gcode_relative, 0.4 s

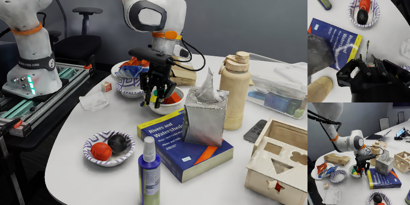R 454 -39 80, -12 -32 -94, -93 37 0, 40. Camera 689 -820 577, -24 82 -52, 96 28 0

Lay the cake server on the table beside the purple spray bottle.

G91 G1 X0.4 Y0.1 Z-1.4 A0.0 B0.0 C0.0 S0.1
